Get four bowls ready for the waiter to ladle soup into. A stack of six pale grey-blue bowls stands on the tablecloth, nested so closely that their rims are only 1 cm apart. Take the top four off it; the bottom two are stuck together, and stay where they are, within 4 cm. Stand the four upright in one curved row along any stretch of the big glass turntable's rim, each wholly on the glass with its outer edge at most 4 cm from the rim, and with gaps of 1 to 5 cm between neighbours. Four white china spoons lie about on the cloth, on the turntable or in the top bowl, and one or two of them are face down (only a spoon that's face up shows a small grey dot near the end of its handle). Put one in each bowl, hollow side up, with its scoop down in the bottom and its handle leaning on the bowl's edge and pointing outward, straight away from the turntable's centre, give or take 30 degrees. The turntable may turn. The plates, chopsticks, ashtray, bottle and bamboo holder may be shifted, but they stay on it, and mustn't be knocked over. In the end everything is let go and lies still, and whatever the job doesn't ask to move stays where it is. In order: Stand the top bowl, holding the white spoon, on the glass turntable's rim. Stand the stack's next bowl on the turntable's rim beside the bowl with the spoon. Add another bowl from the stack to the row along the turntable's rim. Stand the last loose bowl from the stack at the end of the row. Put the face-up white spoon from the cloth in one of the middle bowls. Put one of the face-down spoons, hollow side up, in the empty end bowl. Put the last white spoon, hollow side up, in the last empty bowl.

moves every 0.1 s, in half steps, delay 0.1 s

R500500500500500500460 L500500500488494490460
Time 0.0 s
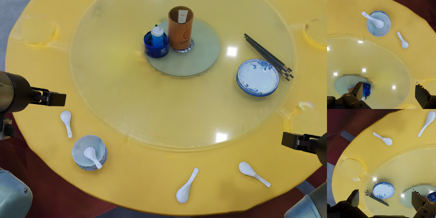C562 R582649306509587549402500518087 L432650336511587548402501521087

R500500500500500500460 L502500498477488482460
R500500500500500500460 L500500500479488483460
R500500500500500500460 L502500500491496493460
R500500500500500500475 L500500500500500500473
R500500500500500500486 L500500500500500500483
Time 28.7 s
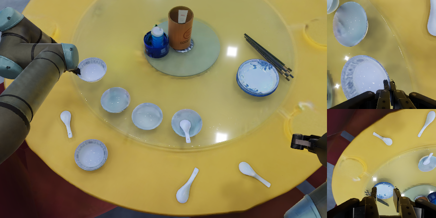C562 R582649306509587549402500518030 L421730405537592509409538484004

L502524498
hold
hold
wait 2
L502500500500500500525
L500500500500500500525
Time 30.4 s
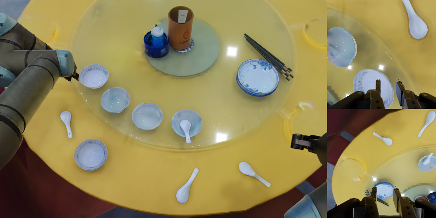C562 R582649306509587549402500518030 L418722398537592509410533528029

L500502502546616510500
L500500502546616510500
L500500500546616510500
L498500500547616512500
L498500500547616512500
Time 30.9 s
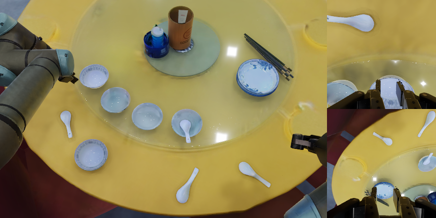C562 R582649306509587549402500518030 L418722398537592509471502596029

L498500502547614512500
L500500502530574507500
L500500502513530504500
hold
hold
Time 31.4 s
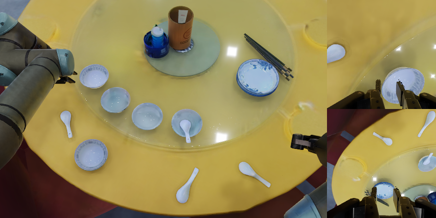C562 R582649306509587549402500518030 L418722398537593509520482596029

L501502494500504502500
L506510473504516510500
L512522441509532519500
L515534410515548528500
L514540388518558534500
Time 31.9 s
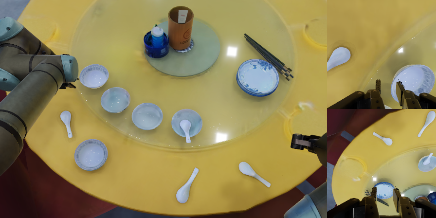C562 R582649306509587549402500518030 L420725389529595508537481591029

L505544373519566539500
L496546367517570542500
L484544369515570542500
L477540378513566538500
L472534395510558533500
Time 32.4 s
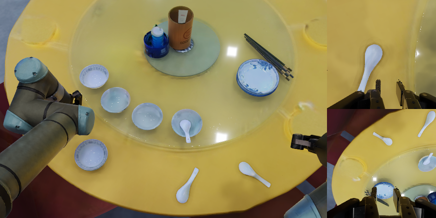C562 R582649306509587549402500518030 L419736360503599512582491556029

L474526419509546527500
L481516450505528517500
L492506479503512508500
L497502496
hold
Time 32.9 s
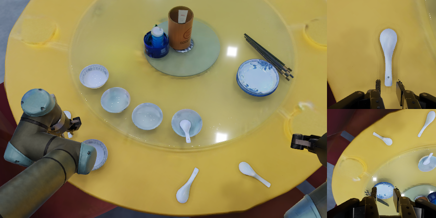C562 R582649306509587549402500518030 L415739349494598516593500537029

hold
hold
L501520504
L500556510
L500572512
L499548506
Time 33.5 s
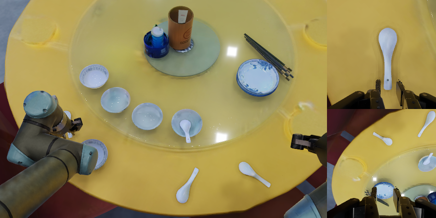C562 R582649306509587549402500518030 L415747351494598517593500537029

L500514502
hold
hold
hold
L500500500500500500470
L500500500500500500470
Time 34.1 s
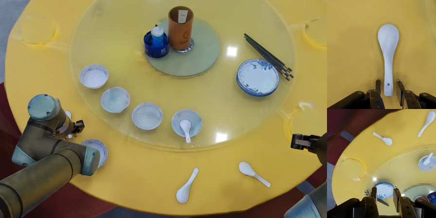C562 R582649306509587549402500518030 L415748351494598516593500537029

L500500500500500500471
L500500500500500500486
L500498500500500500488
L500498500500500500488
L500474500500500500488
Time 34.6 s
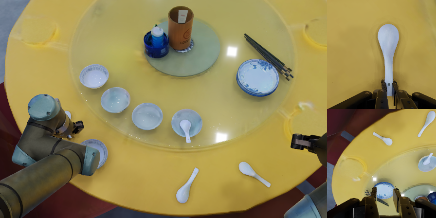C562 R582649306509587549402500518030 L415748351494598516593500537011

L500450500
L500418502498516502490
L500406502499532504490
L501394504497546507490
L500394502499546508490
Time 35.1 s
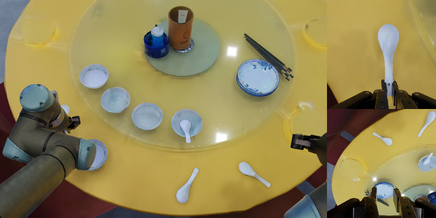C562 R582649306509587549402500518030 L415732350494599516598503521011

L500432502499528506490
L500470502500512502490
hold
hold
hold
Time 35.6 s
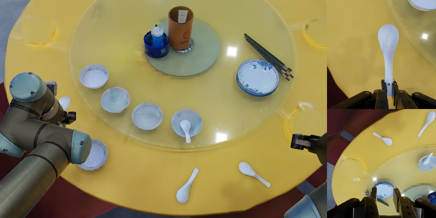C562 R582649306509587549402500518030 L415723351494598516600505509011

hold
L507498505498504500490
L523492518490518504490
L546480535481536507490
L569470547473554509490
L584464551469566507490
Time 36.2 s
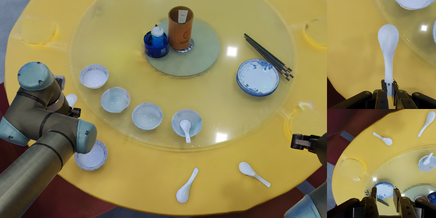C562 R582649306509587549402500518030 L422720356493599508599508489011

L591462549465570506490
L592462543465570506490
L585464534466562504490
L567470523474550500490
L543480515482532501490
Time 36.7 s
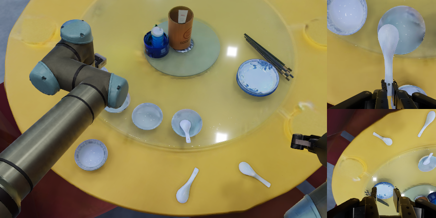C562 R582649306509587549402500518030 L441712365488598486581502441011

L521492507492514499490
L506500501
hold
hold
hold
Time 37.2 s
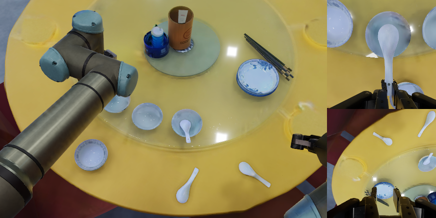C562 R582649306509587549402500518030 L443711366487598484577500436011

L502538502
L506608501
L506636497
L505592493
L502528498
hold
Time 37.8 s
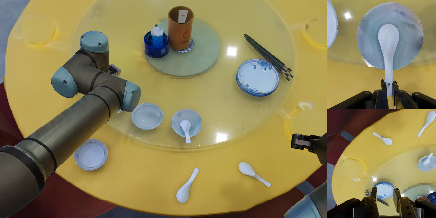C562 R582649306509587549402500518030 L444729365487598484577500436011

hold
hold
L502500500500500500518
L502500500500500500518
L502498500500500500518
L500498500500500500511
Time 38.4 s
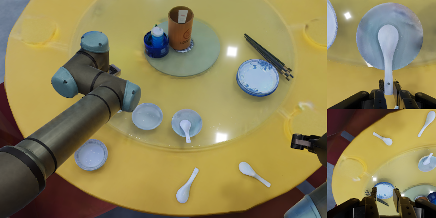C562 R582649306509587549402500518030 L444729365487598484577500436029

L505470503
L507440507
L507416507
L503414504
L502444502
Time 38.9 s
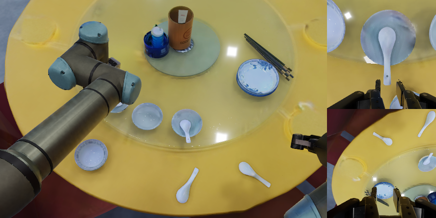C562 R582649306509587549402500518030 L445717366487598483577499436029

L502474502
hold
hold
R503480518501514508500
R508460535503528516500
R507462531506562535500
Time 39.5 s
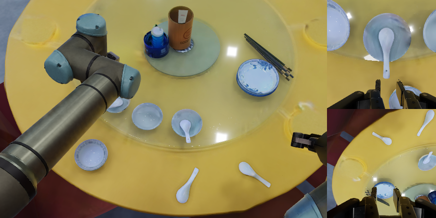C562 R582648308509587549403497523030 L445714366487598483577499436029

R504484513508586547500
R500500500512604557500
R500500500512602557500
R500500500512602557500
R500500500510600559500
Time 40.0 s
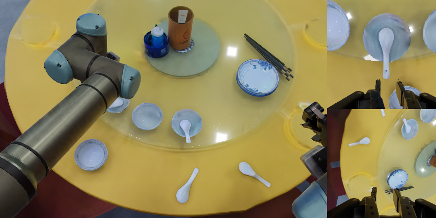C562 R583644310509587549455460580030 L445714366487598484577500436029

R500500500510600557500
R502498500512602557500
R500500500506566535500
R500500500503528516500
hold
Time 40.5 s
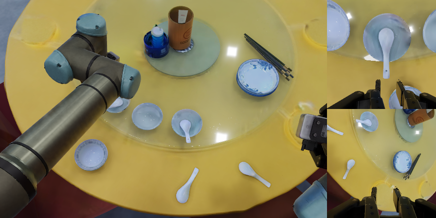C562 R583644310509587549522451584030 L445714366487598484577500436029

hold
hold
R509520507498502502500
R531576525489510510500
R552660544479520518500
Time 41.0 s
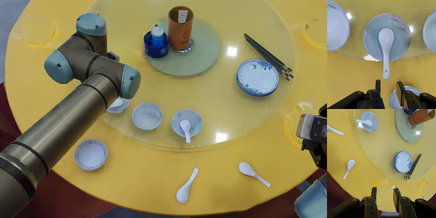C562 R584646311509587548523451584030 L445714366487598484577500436029

R554742554466530526500
R536798545460536525500
R515704526470524517500
R493710505469524511500
R473724486467526510500
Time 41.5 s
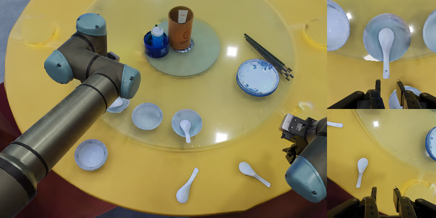C562 R592696320502597524548478585030 L445714366487598484577500436029

R473702484469522509500
R467664471474520504500
R466636465478516500500
R459642460476516500500
R480560479490506500500
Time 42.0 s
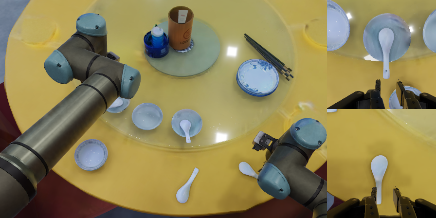C562 R584739314500600501562499578030 L445714366487598484577500436029

R495516493
hold
hold
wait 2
R502520502
R509556503
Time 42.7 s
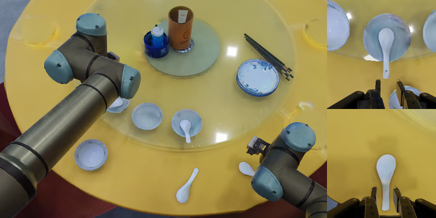C562 R584742313500600501563499578030 L445714366487598484577500436029

R510572500
R506548499
R502516500
hold
hold
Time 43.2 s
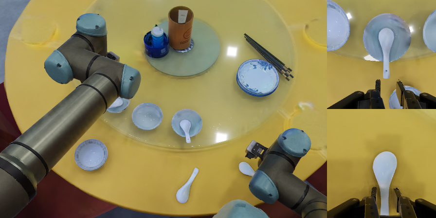C562 R585751313500600500563500578030 L445714366487598484577500436029

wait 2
R500500500500500500470
R500500500500500500470
R500498500500500500472
R500498500500500500488
R500498500500500500490
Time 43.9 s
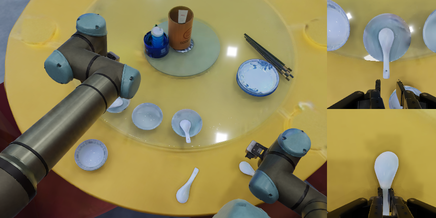C562 R585751313500600500563500578011 L445714366487598484577500436029

R500498500500500500490
R500474500500500500490
R500450500
R502418502500484500490
R500406502500468500490
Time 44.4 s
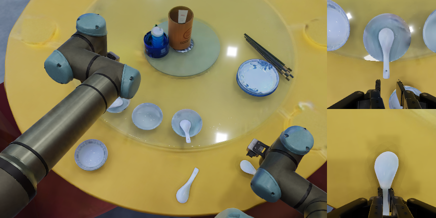C562 R585745313500600500562500578011 L445714366487598484577500436029

R500396502500454500490
R500396500500454500490
R500394500500454500490
R500394500500454500490
R500396500500454498490
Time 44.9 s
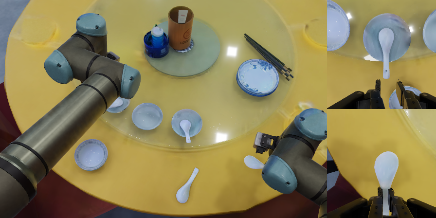C562 R585720313499600500530500595011 L445714366487598484577500436029

R500396500500454498490
R500434500500430500490
R502470500500408500490
R500500500500390500490
R500500500500390500490
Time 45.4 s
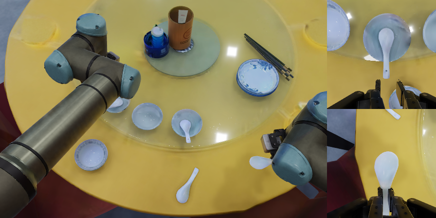C562 R585707313500600500471500596011 L445714366487598484577500436029

R498502498500388500490
R500502498500390500490
R500502498500390500490
R500500500500390500490
R500500500500430500490
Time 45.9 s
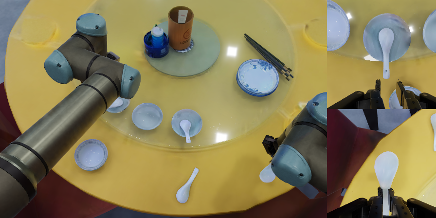C562 R585707313500600500412500547011 L445714366487598484577500436029

R500500500500470500490
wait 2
R491502506502496502490
R466508528508486509490
R430516556515468516490
R391524585522450525490
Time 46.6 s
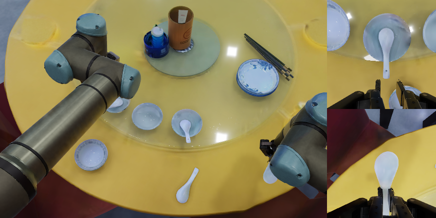C562 R580708318496600504402495518011 L445714366487598484577500436029

R355524602531436529490
R322520609538426534490
R295510606546418535490
R274500593551412538490
R263488574555412539490
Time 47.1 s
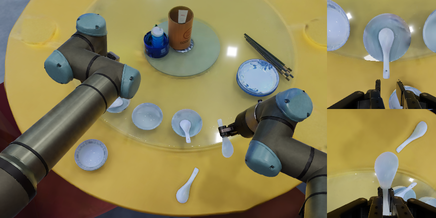C562 R545711339467592521410476464011 L445714366487598484577500436029

R261476552557416539490
R272466530559422537490
R290462507557430537490
R318460492550440534490
R351462483541452530490
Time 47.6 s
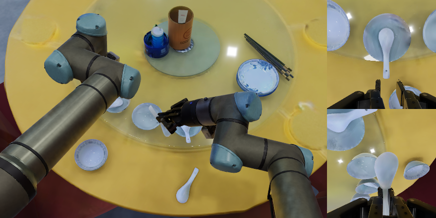C562 R490703348425562523462488408011 L445714366487598484577500436029

R389468482532464523490
R433480485521478515490
R470494493509490507490
R491500495
R498502498
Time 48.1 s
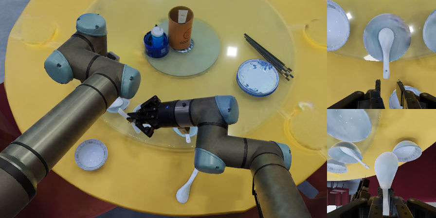C562 R475699345415550518479500402011 L445714366487598484577500436029

hold
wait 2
L500462500503484504500
L500426500505468505500
L500394502508454509500
L498396500507454507500
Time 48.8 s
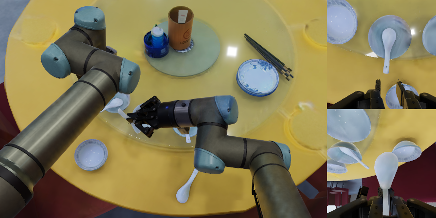C562 R475699345415550518479500402011 L445704366487598484586503449029

L498396500507454507500
L500398500507456507500
L500396500505456507500
L500396502505456507500
L500434502503472504500
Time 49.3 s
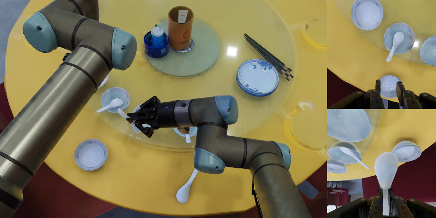C562 R475699345415550518479500402011 L445680366487598484598510483029

L498472502502488502500
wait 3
L501504496500496498500
L506516489497488494500
L512530478492474487500
L519544468486462480500
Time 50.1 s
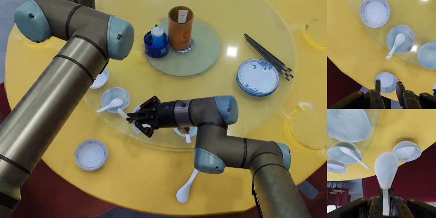C562 R475699345415550518479500402011 L446679365491598481600508494029

L528550459481450473500
L535554454478440467500
L540550451474432466500
L543542452469428463500
L546532458463426462500
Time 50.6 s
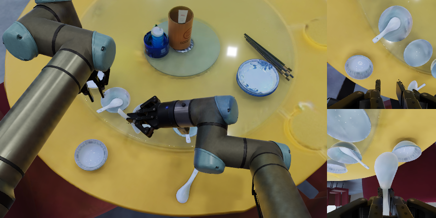C562 R475699345415550518479500402011 L453689356523592469593489535029

L543520464461426460500
L540508471459428460500
L533496478457432461500
L524486486457436463500
L515482493459444464500
